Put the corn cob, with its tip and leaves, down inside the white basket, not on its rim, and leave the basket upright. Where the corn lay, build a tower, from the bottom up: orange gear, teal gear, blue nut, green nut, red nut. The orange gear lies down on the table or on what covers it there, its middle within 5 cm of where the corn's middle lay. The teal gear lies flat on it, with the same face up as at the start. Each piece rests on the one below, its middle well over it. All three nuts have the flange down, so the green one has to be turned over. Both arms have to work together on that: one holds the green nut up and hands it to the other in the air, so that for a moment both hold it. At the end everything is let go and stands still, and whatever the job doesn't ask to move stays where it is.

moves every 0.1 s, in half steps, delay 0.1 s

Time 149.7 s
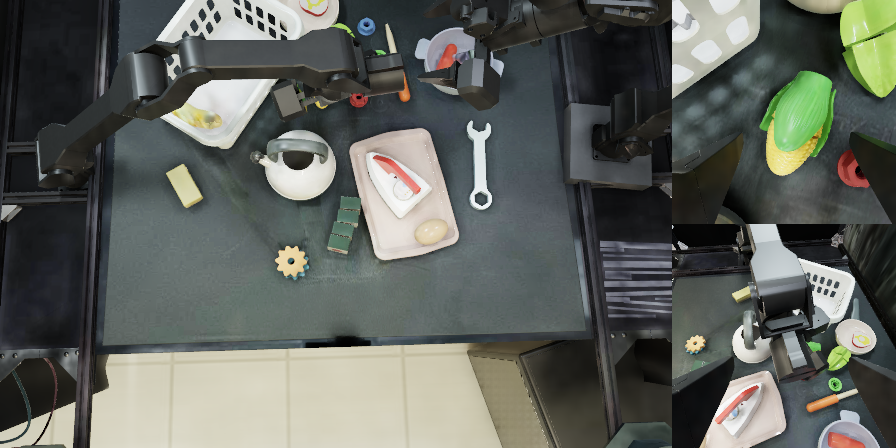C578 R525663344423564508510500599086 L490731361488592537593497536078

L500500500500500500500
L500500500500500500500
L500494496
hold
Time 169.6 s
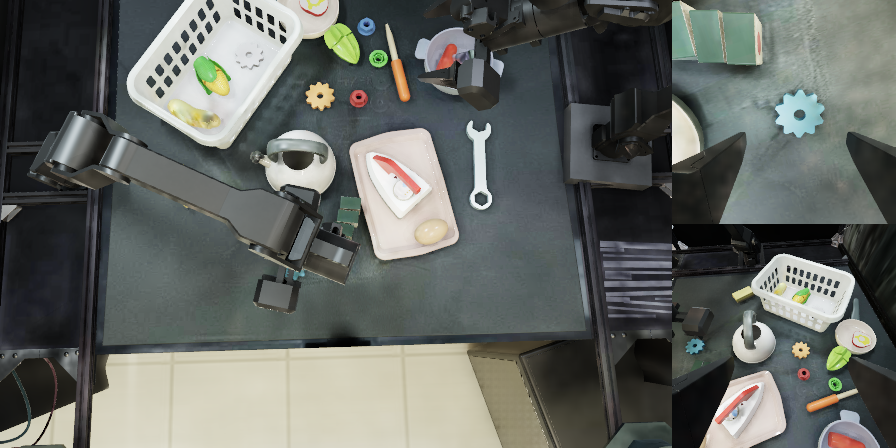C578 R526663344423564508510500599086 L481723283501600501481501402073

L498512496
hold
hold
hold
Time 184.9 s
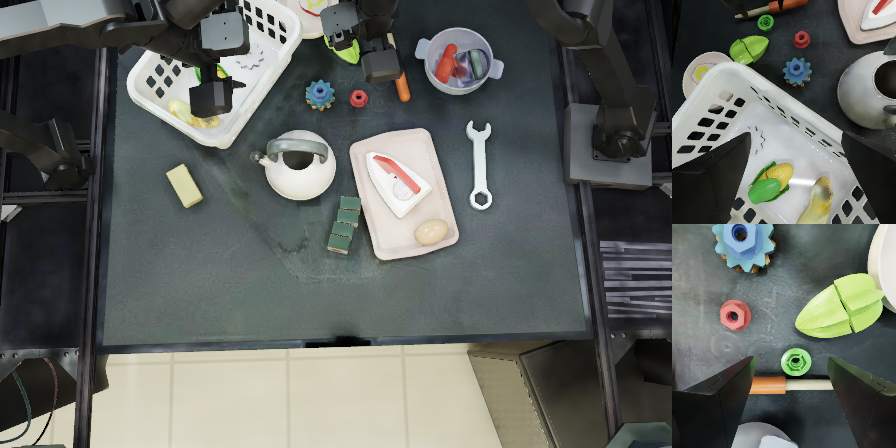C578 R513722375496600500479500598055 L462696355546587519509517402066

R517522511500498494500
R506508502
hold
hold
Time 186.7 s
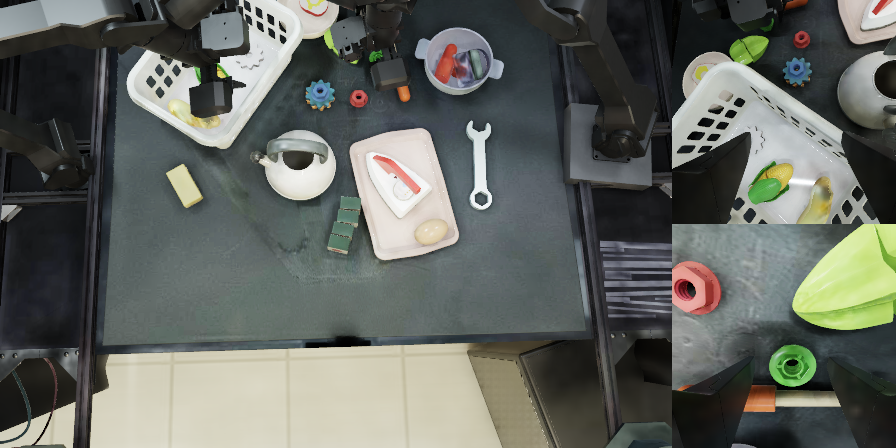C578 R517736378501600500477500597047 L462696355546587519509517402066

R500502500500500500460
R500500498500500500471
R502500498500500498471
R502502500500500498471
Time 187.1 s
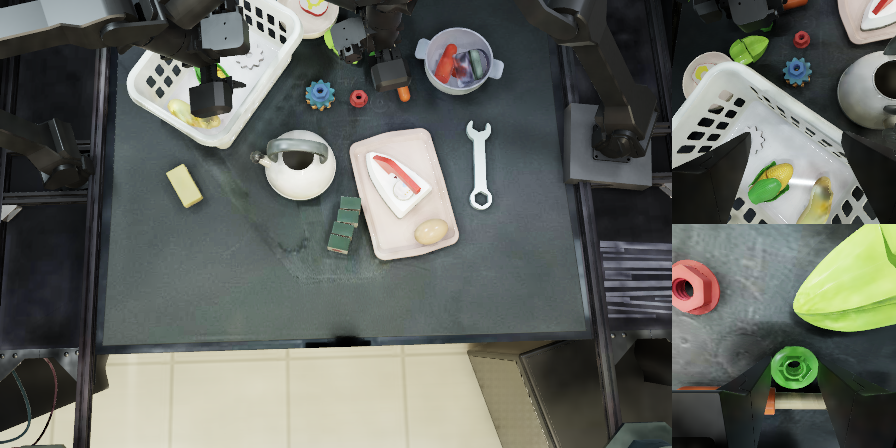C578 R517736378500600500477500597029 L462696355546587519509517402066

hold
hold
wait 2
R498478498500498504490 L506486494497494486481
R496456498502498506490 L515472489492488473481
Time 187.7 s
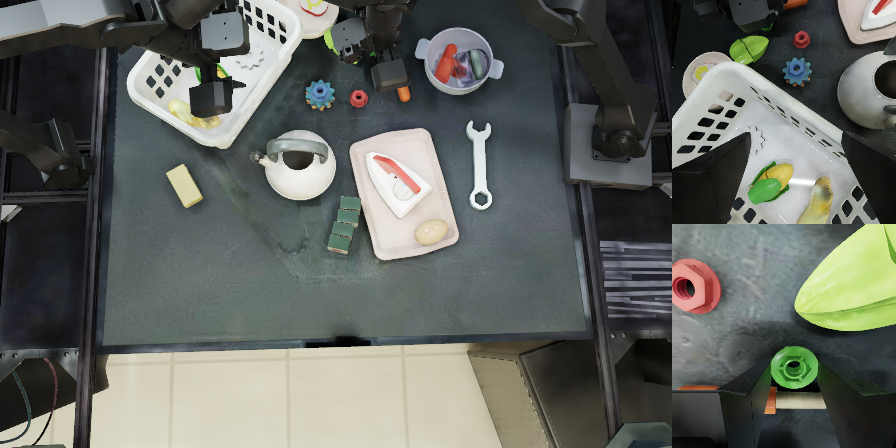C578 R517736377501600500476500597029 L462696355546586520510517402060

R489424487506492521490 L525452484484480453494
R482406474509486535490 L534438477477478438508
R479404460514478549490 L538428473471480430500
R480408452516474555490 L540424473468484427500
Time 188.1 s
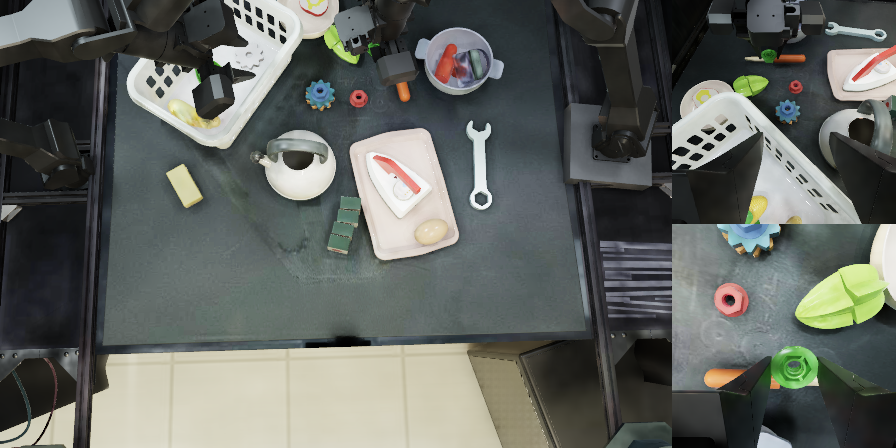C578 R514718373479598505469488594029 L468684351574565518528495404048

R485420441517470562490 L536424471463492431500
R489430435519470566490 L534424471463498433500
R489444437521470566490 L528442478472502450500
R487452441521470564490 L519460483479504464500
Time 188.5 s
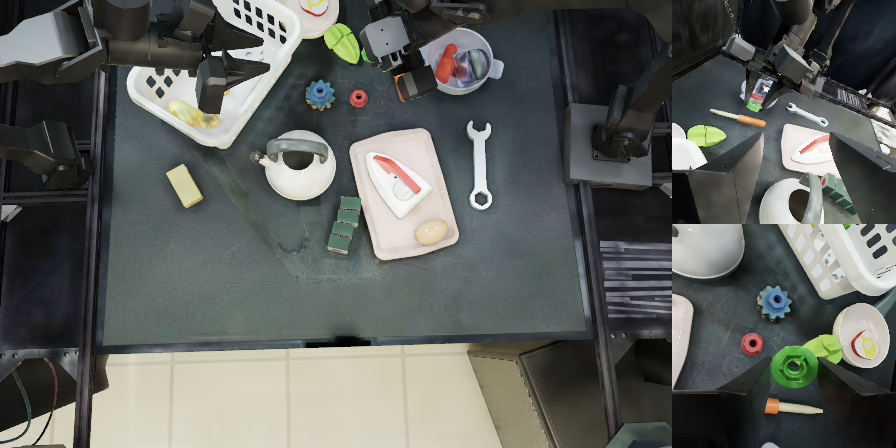C578 R510704361438578509462460584029 L476670346595530511522460411048

R469456455519474560490 L509480493489502483500
R453454466519478558490 L502494498496500494500
R439448479521480558490
R431444484521482558490
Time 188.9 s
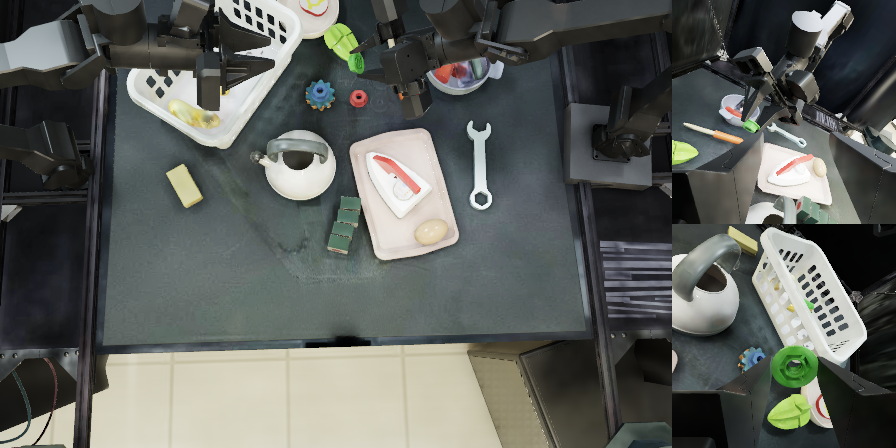C578 R503696355413550506469438572029 L477668345597523509519455413048

R435436481523484558490
R444432475523484560490
R457428466525484560490
R463426463525484560490
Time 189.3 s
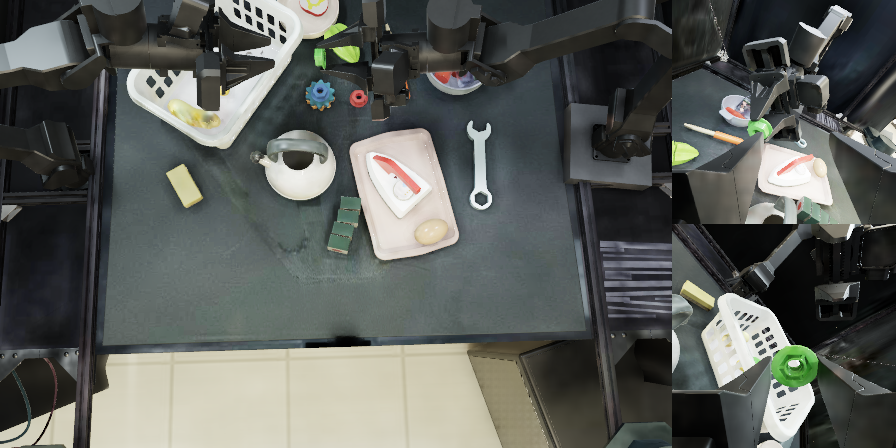C578 R490683351401510499491419558029 L477668346597523509519455413048

R472438468520488548490
R482452476515492537490
R491476487507496519490
R496492496502498506490
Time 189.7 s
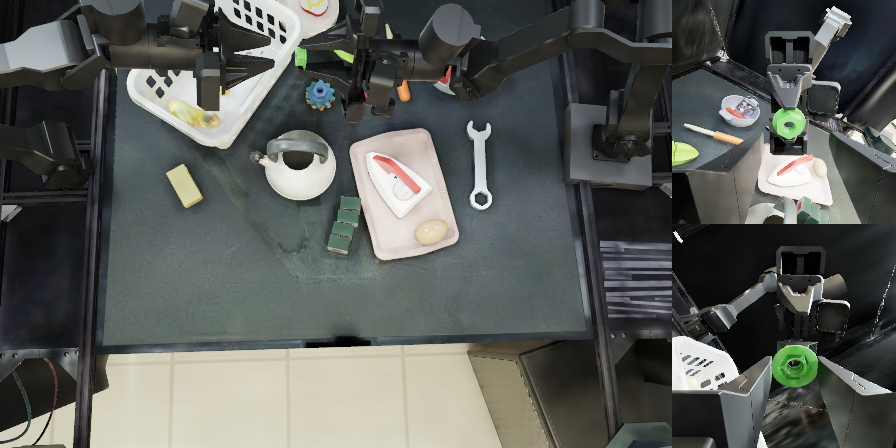C578 R484672345402480491513413547029 L477668345597523509519455413048

hold
hold
hold
hold
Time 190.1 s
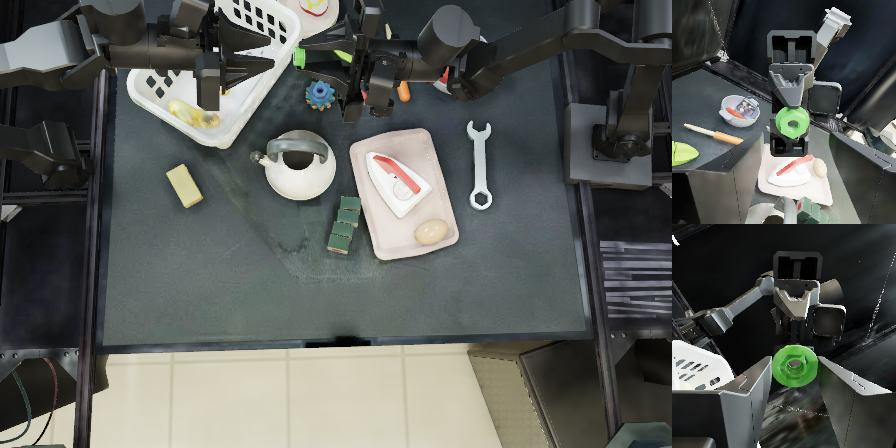C578 R484672345403479490514413547029 L477667346597523509519455413048

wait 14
L514506499
L530512500502498500500
L534512503
L530510504
L522506502
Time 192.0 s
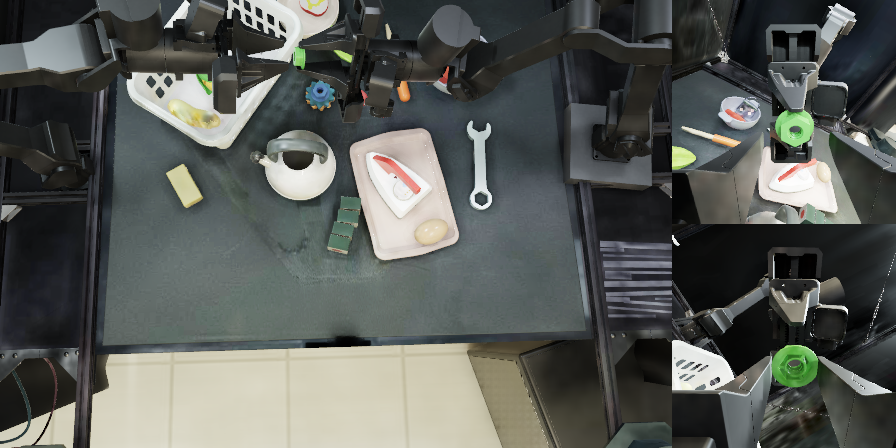C578 R484672345403479490514413547029 L483670346597523510520456412048

L516504499
L512502501500502500500
L510502501
L506500502500500500460
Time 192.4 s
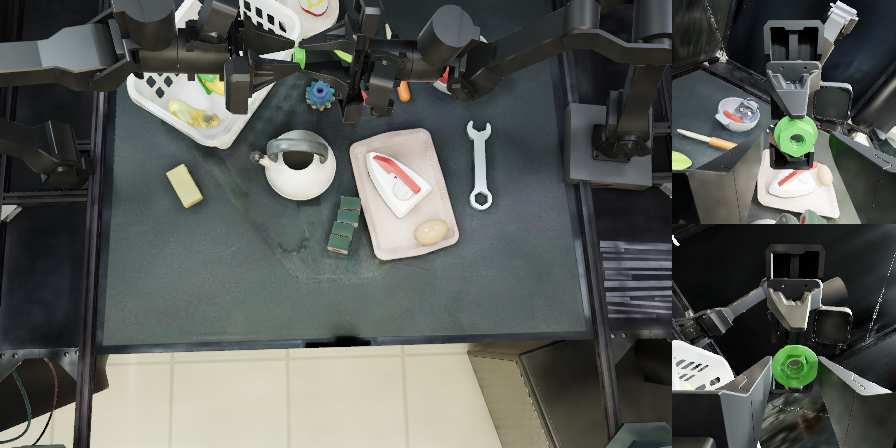C578 R484672345403479490514413547029 L485670346597523510519456412048

L502502500500500500460
L500500500500500500466
L500500498500502500480
L500500500500500500480
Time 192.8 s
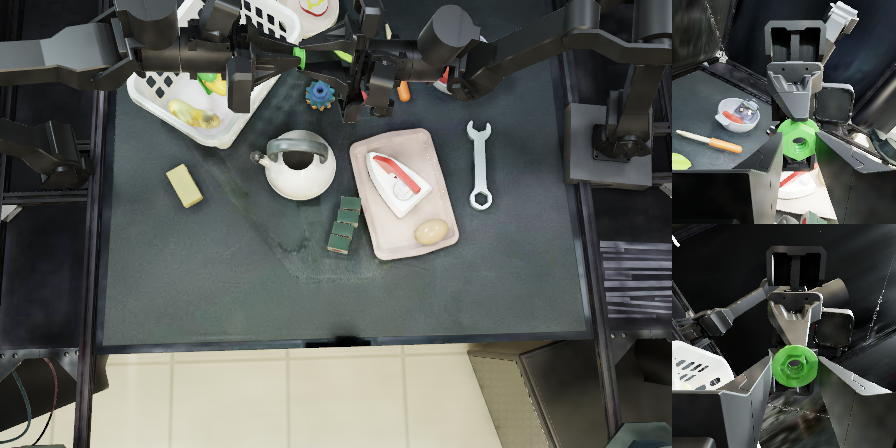C578 R484672345403479490514413547029 L486670346597523510519456412020

L500500500500500500480
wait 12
R502500500500500500525
R500502500500500500525
R500500500500500500524
hold
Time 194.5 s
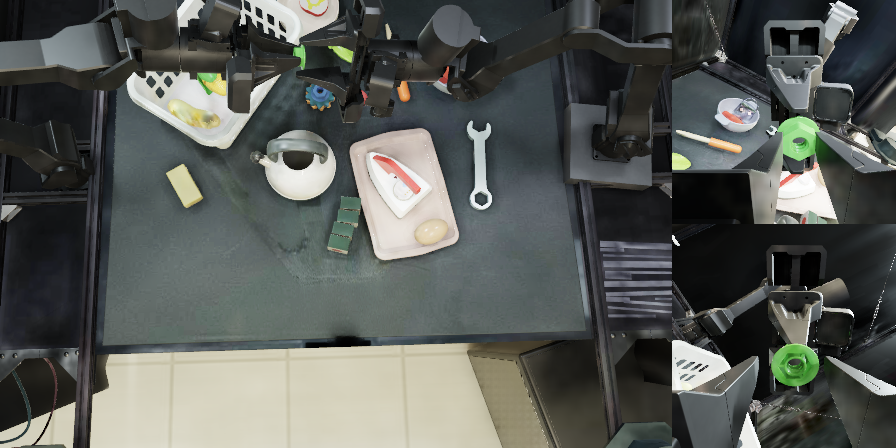C578 R484672345403479490514413547052 L486670346597523510519456412020

hold
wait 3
R522508504498502498500 L484500499500498502490
R544516507496504494500 L468498497502498504490
R561538517480508472500 L480512498510500521490
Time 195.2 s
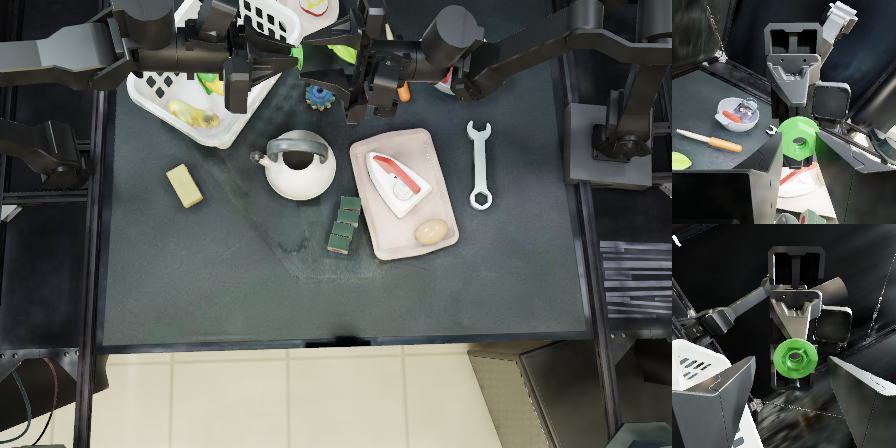C578 R488673345402481491513413548054 L483670346597524510520456412020

R566554523464512453500 L502528500515504537490
R568570527454518442500 L528548506524512556490
R568576529454522442500 L543564509529518568490
R576578532460526449500 L543574515530522575490
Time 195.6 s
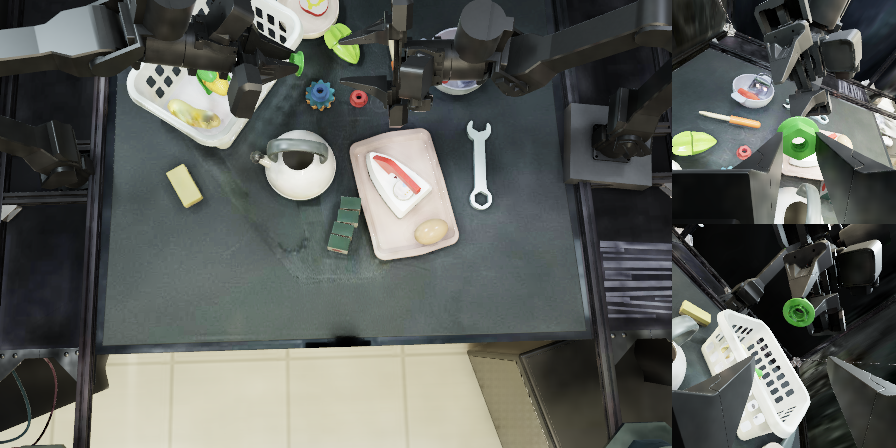C578 R500683349401510502494426567054 L486676346587549509524474407020

R582586533464528453500 L534580521528526574490
R584582533467530457500 L515588533523526570490
R584580531469532457500 L499596540517524566490
R568560523477526466500 L488596545513526563490
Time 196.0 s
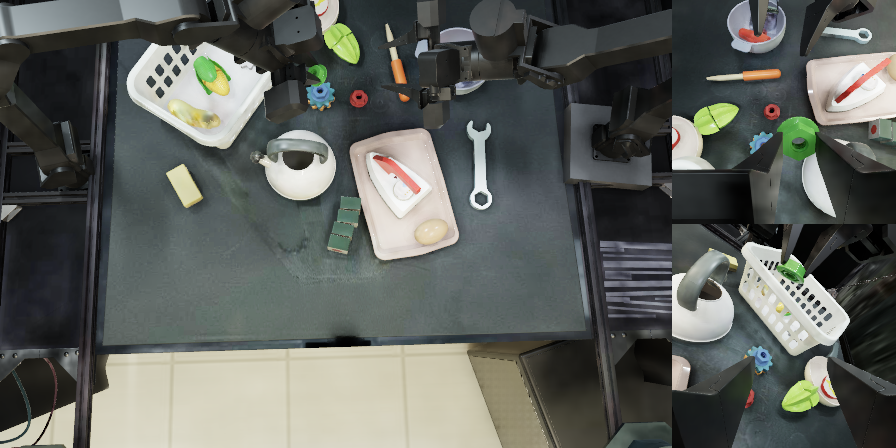C578 R517699355411543514489448585054 L491694351554584507512501401020

R551544518484520473500 L485596543509530563490
R525522510491510487500 L489584537503534562490
R508506503 L496574530499536560490
L499552518499528544490
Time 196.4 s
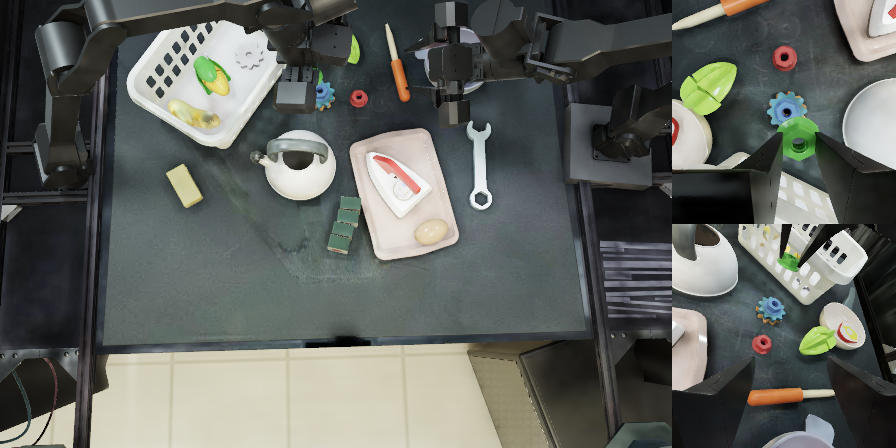C578 R526707359421558520492458591054 L489712358515599503488505401020

L499534510498520528490
L502514504499508512490
hold
hold
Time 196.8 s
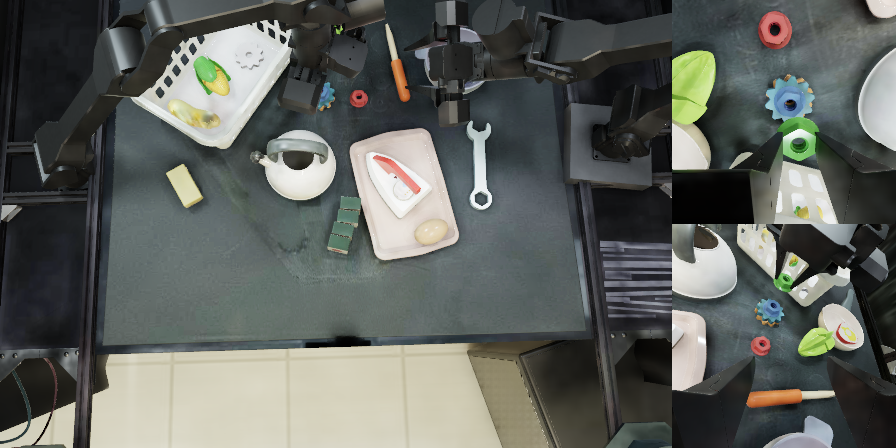C578 R526707359421558520492459591054 L488719360498600501476500403019

hold
hold
L510514501
L518530499
L516536501
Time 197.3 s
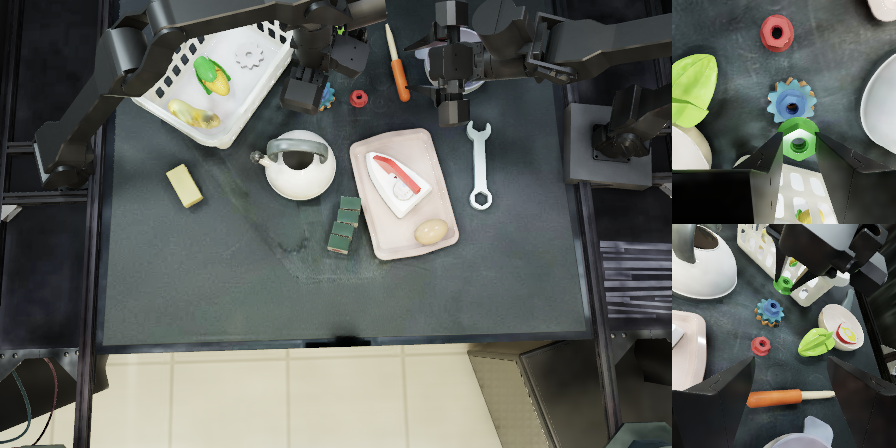C578 R526706359421558520492459591054 L489720360498600501476500403019

L510534501
L504524500
L502520498
L500512498
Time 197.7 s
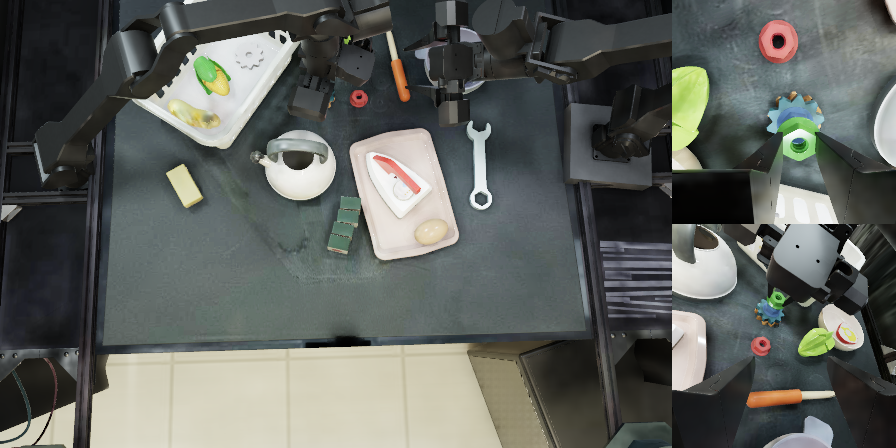C578 R526706359421558520492459591054 L491727360498600501476500403019

L500510500
L500506500500500500525
L500502500500500500525
L498500500500500500523
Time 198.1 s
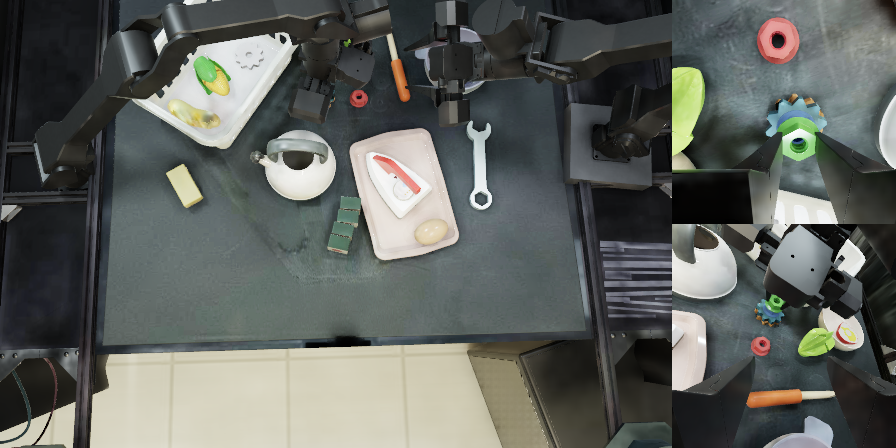C578 R526706359421558520492459591054 L491728360498600501476500403041

hold
hold
hold
hold
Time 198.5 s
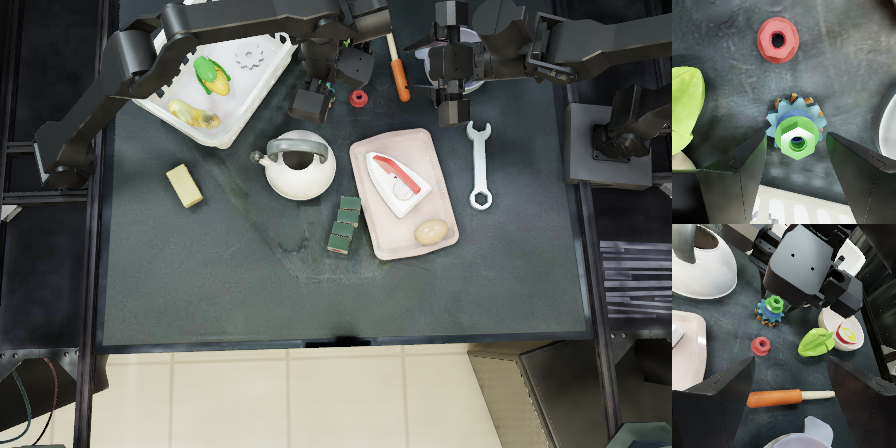C578 R526706358421558520492459591054 L491728360498600501476500403043

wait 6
R490512499493502489493 L496480500
R480522500486504479493 L494458498502500498500
R464534501477510462500 L480424494505498490500
R454546502470514451500 L463406491505498484500
R450550500468516445500 L441406485508498477500
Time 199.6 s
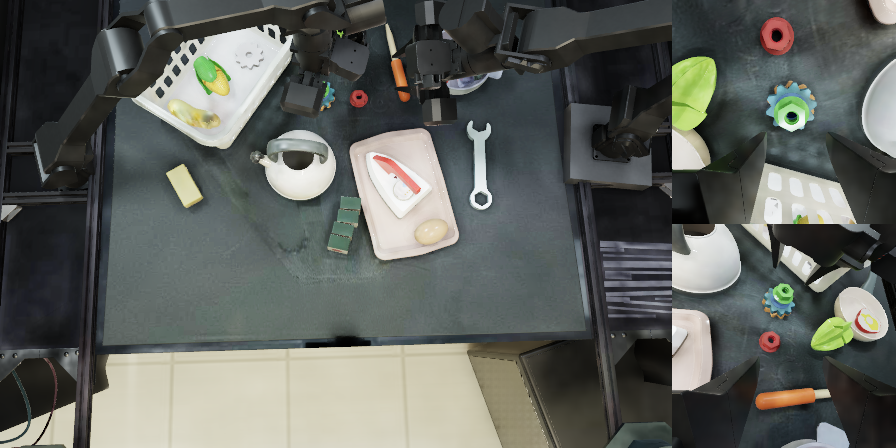C578 R521712358434573515490471595048 L488718359501600503477503403043

R452552502470518445500 L425412484508498473500
R456546501474518450500 L411432481511496469500
R460540499480516454500 L405448478513496465500
R472528500487512467500 L401466478513494463500
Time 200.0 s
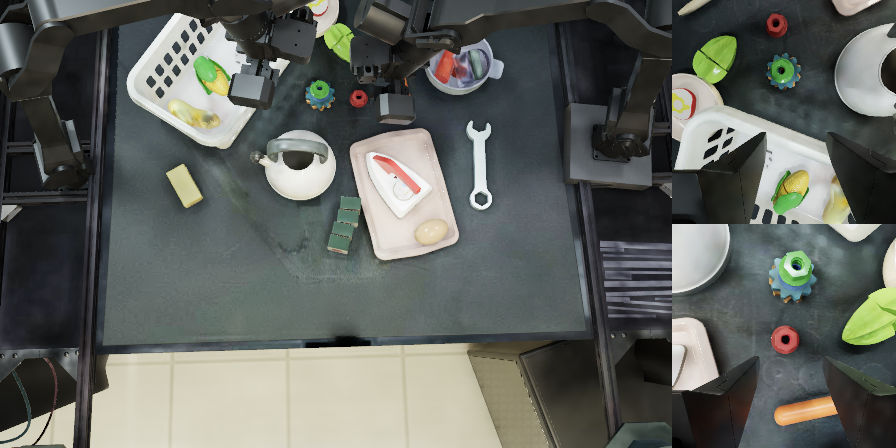C578 R511723359469595504497495600048 L471699356524596511481516403043

R480520500490508477500 L401476478513494461500
R490510501495504488500 L427494484510496471500
R498504500 L454506492510496479500
L480508498505498488500
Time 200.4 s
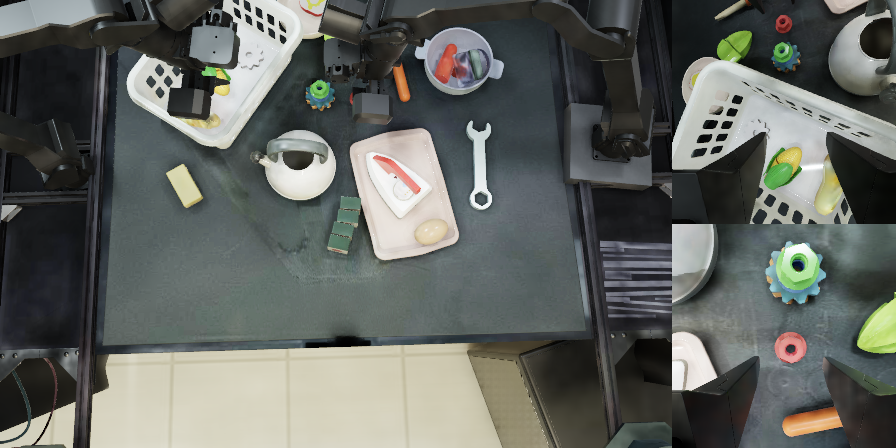C578 R509726358480598500500500600048 L457696353543589519489526404043

L492502499
hold
hold
hold
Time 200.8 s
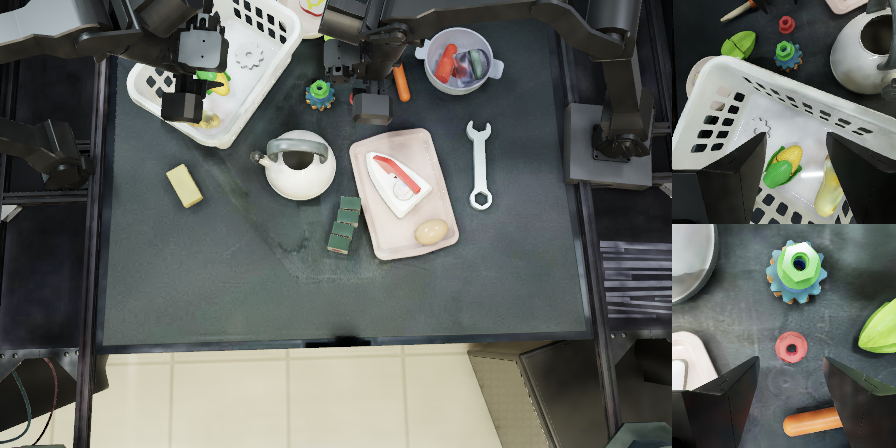C578 R509726358480598500500500600048 L455696353546587520490528404043

R496514502500490500500
R494526502500478500500
R494536502500476500500
R496536502500480500500
R498532502500488500500
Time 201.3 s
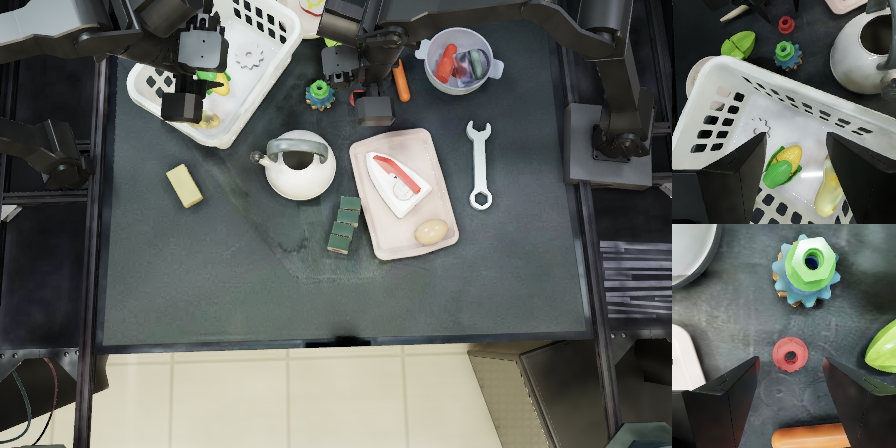C578 R508732359480598497487500599048 L455696353546587520490528404043

R498526500
R498520498
R498514500
R498508500500500500460
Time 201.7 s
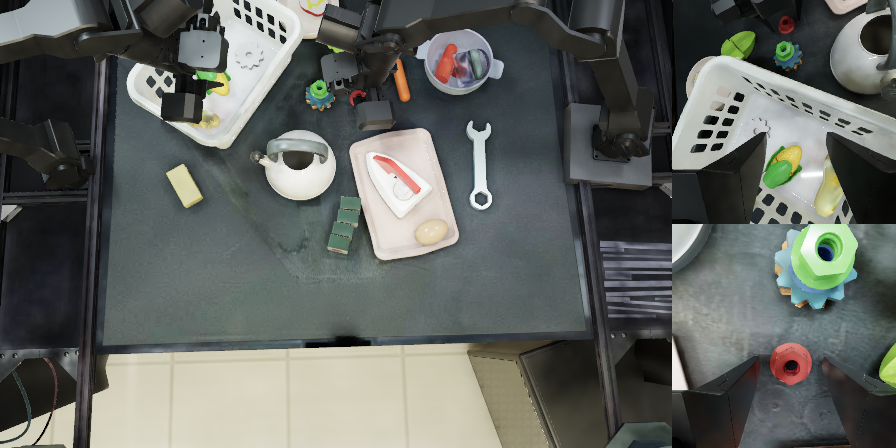C578 R507736359480598497484500599048 L455696353546587520490528404043

R498504500500500500460
R500502500500500500467
R500500502500500500480
R500502500500500500480
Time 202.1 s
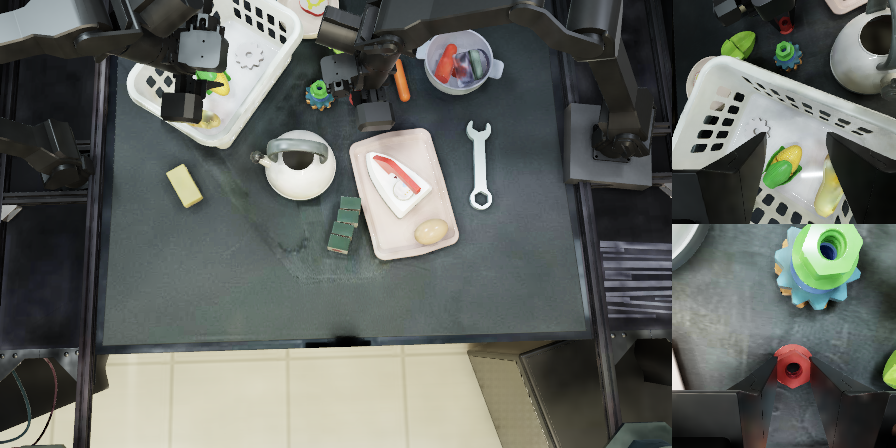C578 R507736359480598497484500599020 L455696353546587520490528404043

R500500500500500500480
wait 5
R502476500
R502452502
R486414505
R469390506500496500490
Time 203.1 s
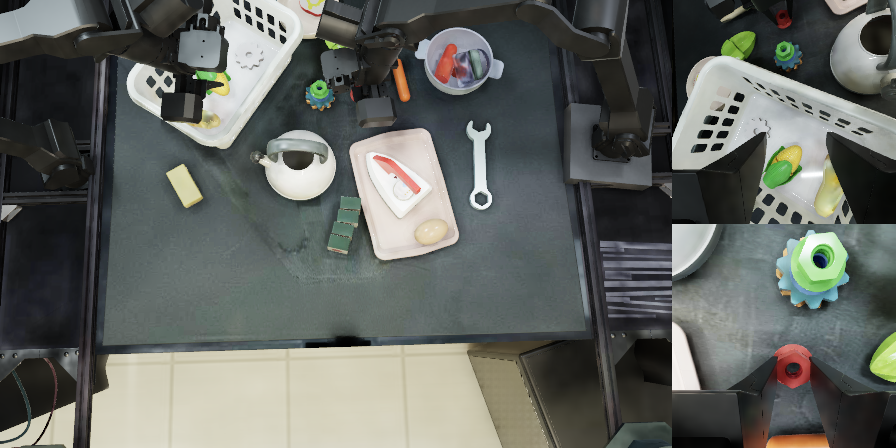C578 R507730359480598497484500599020 L455696353546587520490528404043

R453404506
R451434506500494500490
R456482502
R466510503
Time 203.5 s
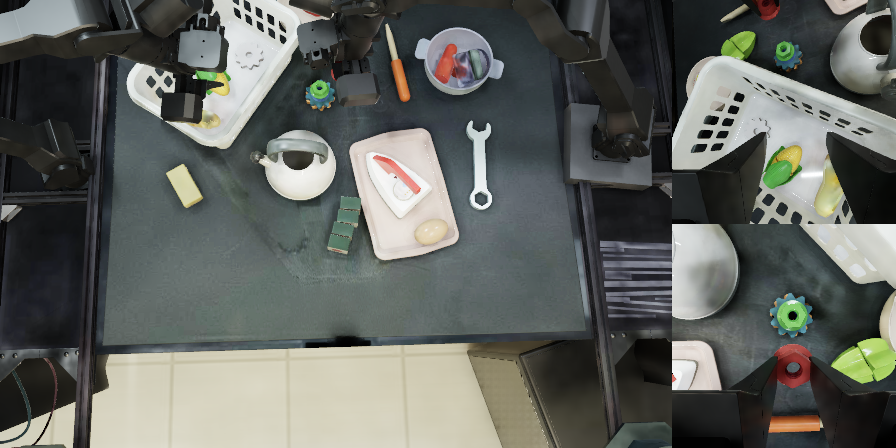C578 R498714360480598496481500598020 L455696353546587520490528404043

R482518501
R494506500
hold
hold
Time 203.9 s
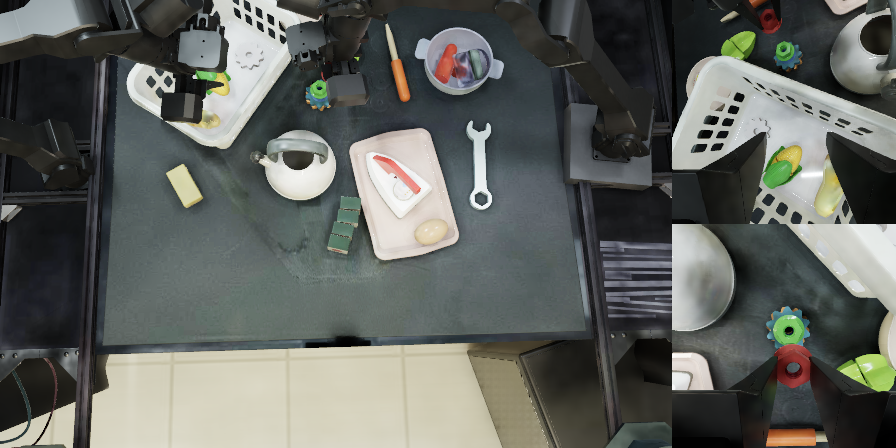C578 R495716360481598496480500598020 L455696353546587520490528404043

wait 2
R484514497
R468528493
R470536494
R480536498
R492528499
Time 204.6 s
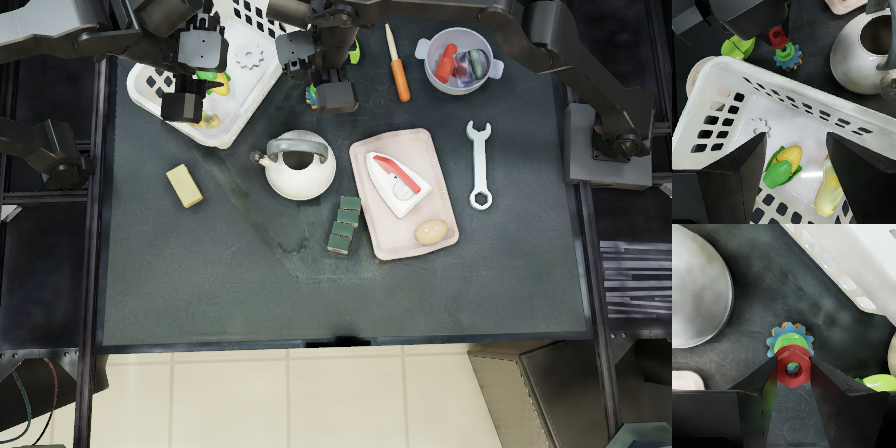C578 R490721359480598496480500598020 L455696353546587520490528404043

R496522500
R500516500
R500512500
R502508500500498500524
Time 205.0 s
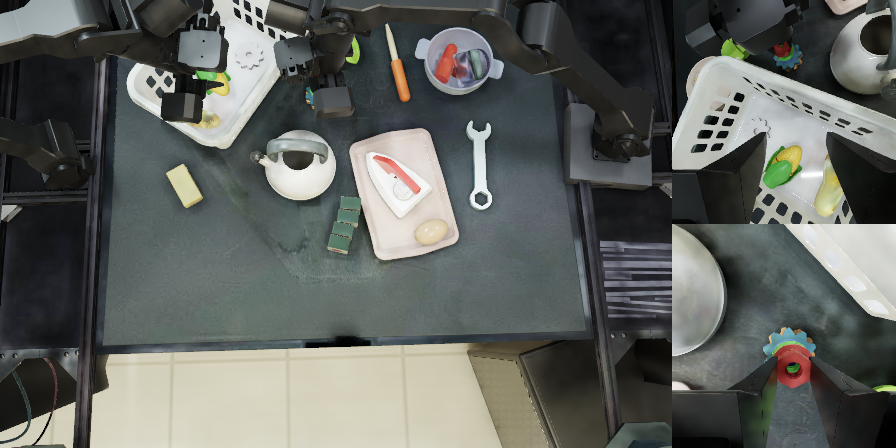C578 R490725359480598496480500598020 L455696353546587520490528404043

R500504500500498500524
R502502502500500500523
hold
hold
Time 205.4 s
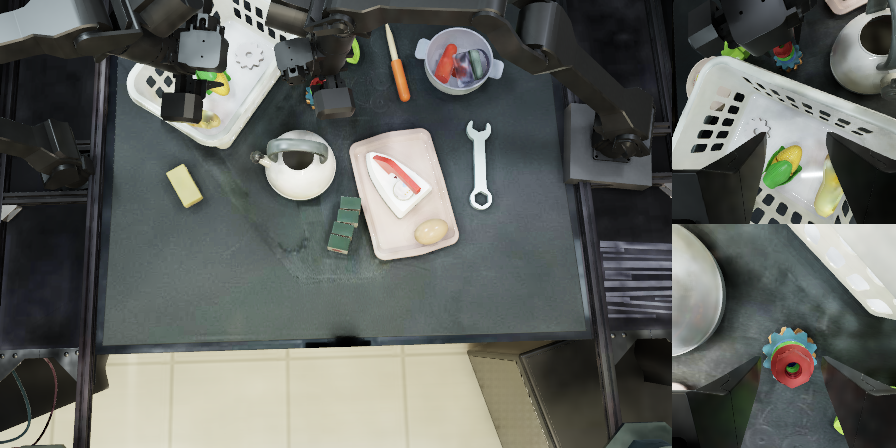C578 R490726359480598496480500598045 L455696353546587520490528404043

hold
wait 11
R502480500
R502458498
R508450499502500506500
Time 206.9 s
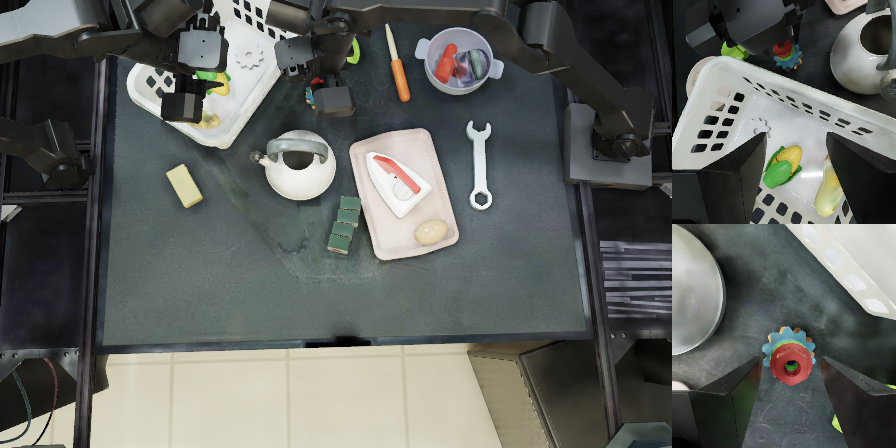C578 R490722359480598496480500598044 L455696353546587520490528404043

R514452499501500510500
R524452498503500514500
R531448494503500516500
R527448494503500514500
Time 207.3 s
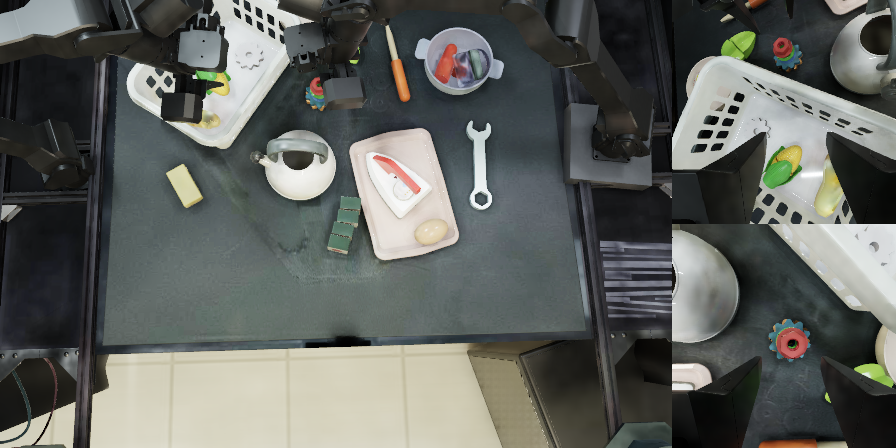C578 R494712359471596498481497598044 L455696353546587520490528404043

R520452496503500510500
R512472497
R504492500
hold
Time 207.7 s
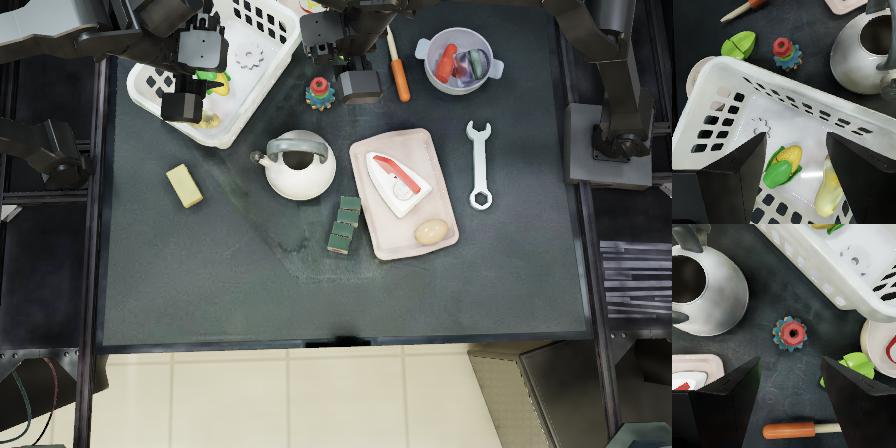C578 R496705358467594499481495598044 L455696353546587520490528404043

hold
hold
hold
hold
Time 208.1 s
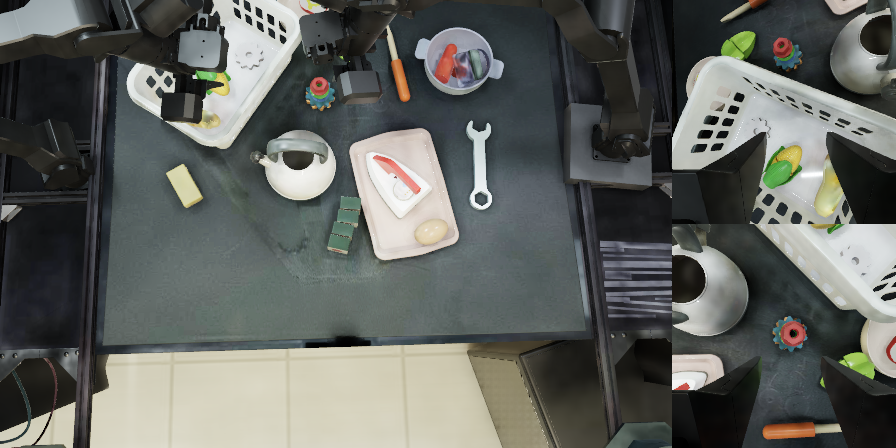C578 R496706358467594499481495598044 L455696353546587520490528404043

hold
hold
hold
hold
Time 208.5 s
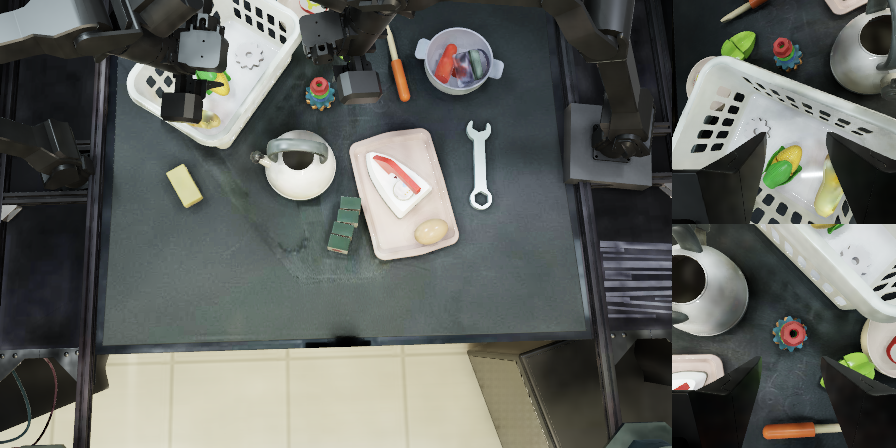C578 R496706358467594499481495598044 L455696353546587520490528404043

hold
hold
hold
hold
